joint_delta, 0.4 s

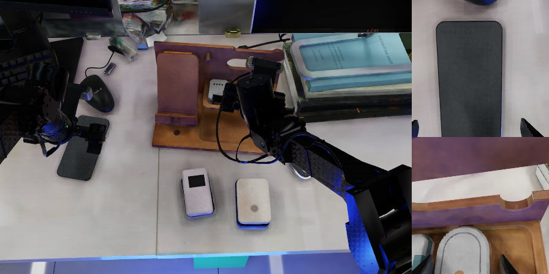R joints 26 114 78 1 18 27, 524 -125 90, 82 4 -57, -9 -97 -21, 57. L joints -7 110 86 -49 1 5, 424 247 69, 26 -5 -97, -21 -98 0, 87. Camera -14 -13 854, 49 -2 -87, -3 -100 1

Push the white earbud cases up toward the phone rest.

R488487469557440578509 L500500500500500500501
